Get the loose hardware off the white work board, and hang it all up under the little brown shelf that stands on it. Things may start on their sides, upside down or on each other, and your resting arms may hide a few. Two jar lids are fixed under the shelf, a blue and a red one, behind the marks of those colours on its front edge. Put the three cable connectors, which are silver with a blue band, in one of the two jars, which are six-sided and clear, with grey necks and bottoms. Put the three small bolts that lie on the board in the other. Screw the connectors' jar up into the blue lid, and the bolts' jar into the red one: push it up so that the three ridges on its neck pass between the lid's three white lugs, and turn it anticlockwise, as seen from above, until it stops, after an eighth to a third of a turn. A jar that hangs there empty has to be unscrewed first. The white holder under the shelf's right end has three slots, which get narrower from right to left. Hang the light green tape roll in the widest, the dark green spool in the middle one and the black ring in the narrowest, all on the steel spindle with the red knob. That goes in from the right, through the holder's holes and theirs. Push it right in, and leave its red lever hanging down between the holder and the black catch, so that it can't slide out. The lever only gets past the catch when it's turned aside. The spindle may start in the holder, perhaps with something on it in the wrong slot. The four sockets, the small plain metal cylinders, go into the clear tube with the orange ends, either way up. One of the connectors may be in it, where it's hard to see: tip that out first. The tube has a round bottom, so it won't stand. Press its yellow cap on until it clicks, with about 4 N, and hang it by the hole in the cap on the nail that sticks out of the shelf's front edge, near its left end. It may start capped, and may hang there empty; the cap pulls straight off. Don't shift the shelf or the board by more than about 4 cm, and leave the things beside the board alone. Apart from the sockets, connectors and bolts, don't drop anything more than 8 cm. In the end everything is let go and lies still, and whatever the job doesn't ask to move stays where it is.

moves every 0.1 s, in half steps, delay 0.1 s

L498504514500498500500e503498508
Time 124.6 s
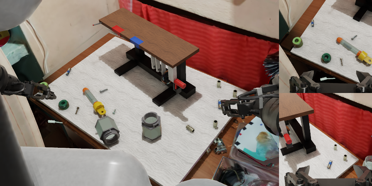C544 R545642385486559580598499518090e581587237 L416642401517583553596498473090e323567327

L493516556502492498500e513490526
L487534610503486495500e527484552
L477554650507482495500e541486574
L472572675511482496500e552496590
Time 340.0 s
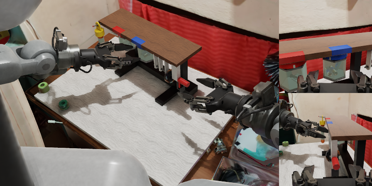C544 R515644401439525575577500563072e592591263 L482644443591525533534499406069e350591367

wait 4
L509500505
L517502507
L521504506
L519506507
L520504509
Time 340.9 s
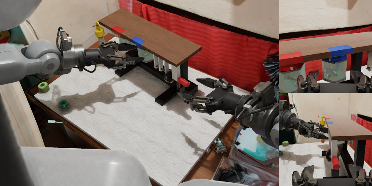C544 R515644401439525575577500563072e592591263 L486645444591525533534500406069e353592369

L520504509
L518502509
L516504507
L511502506
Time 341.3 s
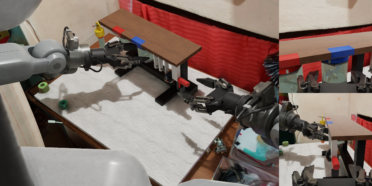C544 R515644401439525575577500563072e592591263 L490646446591525533534500406069e356592371

L507500503e509490507
L505500503e509488507
L507502505
L507502505
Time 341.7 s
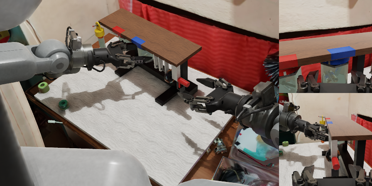C544 R515644401439525575577500563072e592591263 L491646446591525533534499406069e358592372

L509502505
L507502503
hold
hold
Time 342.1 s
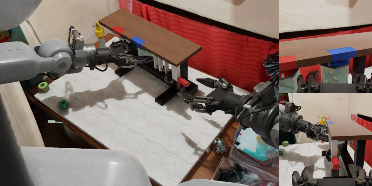C544 R515644401439525575577500563072e592591263 L493646447591525533534500406069e359592373

L498500502500500500495
L498500502500500500495
L500500500498500500490
L502500498498500500490
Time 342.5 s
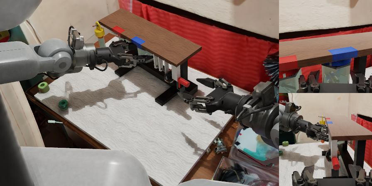C544 R515644401439525575577500563072e592591263 L492646447591525533534499406063e359592373

L502500498500500500490
L500498500500500500490
L502498498500500500490
L502500498500500500490
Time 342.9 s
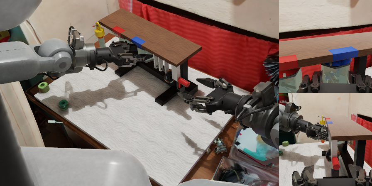C544 R515644401439525575577500563072e592591263 L492646447591525533534499406052e359592373

L502500498500500500490
L500498498500500500495
L500498498500500500495
L500500498500500500495
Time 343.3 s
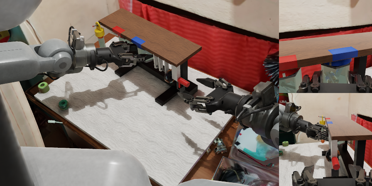C544 R515644401439525575577500563072e592591263 L493646447591525533535499406052e359592373

L500500498500500500505
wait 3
L500500500500498500500
L500500500500492500500
L500500500500488500500
L500500498500486500500
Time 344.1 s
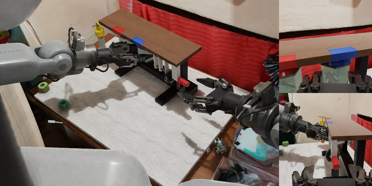C544 R515644401439525575577500563072e592591263 L492646447589525538539500408052e358592373

L500500498498486500500
L502500498498486500500
L502500500500484500500
L500500498500486500500
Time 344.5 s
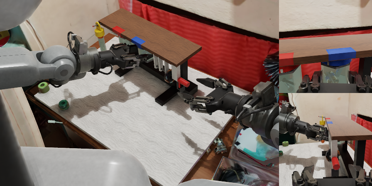C544 R515644401439525575577500563072e592591263 L492646448584525548550500413052e357592372

L500500498498488500500
L500500498498492500500e504490501
L502500498500494500500
hold
